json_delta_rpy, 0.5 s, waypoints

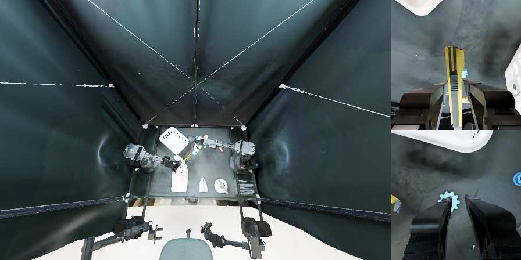R 140 0 139, 15 43 -89, 92 -39 -3, 16. L 18 73 107, 41 -40 -82, 70 71 0, 20. Camera -241 1 1259, 45 -1 -89, 1 -100 2

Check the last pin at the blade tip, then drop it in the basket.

{"right": {"position": {"x": -40.2, "y": -154.8, "z": -92.3}, "rotation": {"roll": -5.9, "pitch": 1.6, "yaw": -14.0}}, "left": {"position": {"x": 0.0, "y": 0.0, "z": -0.1}, "rotation": {"roll": 0.0, "pitch": 0.1, "yaw": 0.1}, "grip": 0.00}}
